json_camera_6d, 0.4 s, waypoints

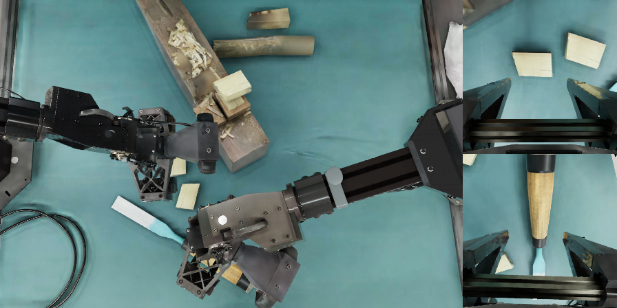R -26 164 682, -3 37 93, -50 80 -34, 61. L -113 15 746, 17 18 97, 6 98 -19, 62. Camera 797, 1 -19 -98
{"right": {"position": [-0.026, 0.164, 0.682], "rotation": [0.864, 0.475, -0.168, -0.503, 0.797, -0.335], "gripper": 0.061}, "left": {"position": [-0.113, 0.015, 0.746], "rotation": [0.984, -0.091, -0.152, 0.061, 0.980, -0.190], "gripper": 0.062}}

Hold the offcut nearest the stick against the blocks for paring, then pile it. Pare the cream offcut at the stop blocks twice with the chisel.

{"right": {"position": [-0.022, 0.184, 0.694], "rotation": [0.881, 0.447, -0.158, -0.473, 0.809, -0.350], "gripper": 0.062}, "left": {"position": [-0.113, 0.015, 0.746], "rotation": [0.984, -0.092, -0.154, 0.061, 0.980, -0.191], "gripper": 0.062}}
